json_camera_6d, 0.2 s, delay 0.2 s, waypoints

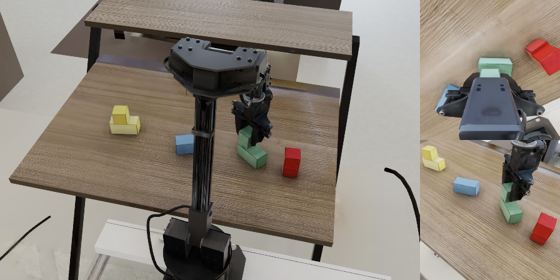R 78 -11 843, -1 73 69, 66 52 -55, 28. Camera 646, 0 -71 -70
{"arm": {"position": [0.078, -0.011, 0.843], "rotation": [0.755, -0.448, 0.479, 0.656, 0.522, -0.545], "gripper": 0.028}}

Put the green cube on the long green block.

{"arm": {"position": [0.086, -0.001, 0.844], "rotation": [0.782, -0.432, 0.449, 0.623, 0.546, -0.560], "gripper": 0.018}}
